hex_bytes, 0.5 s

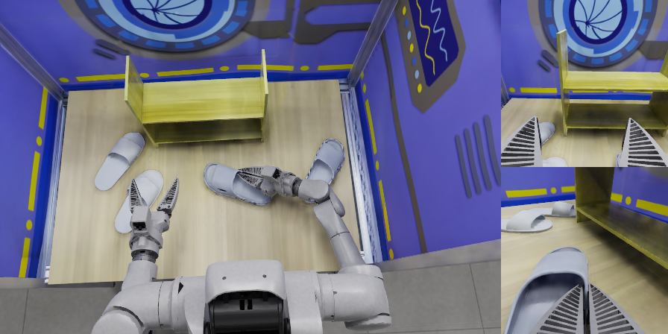R -45 1357 400, -79 50 35, 41 0 91, 4. L -290 1090 294, -4 38 92, 100 1 5, 119. Camera 1398, -1 95 30, 100 1 0

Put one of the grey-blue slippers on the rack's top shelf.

8D87AE7B1800800800FFF800800800800800800032
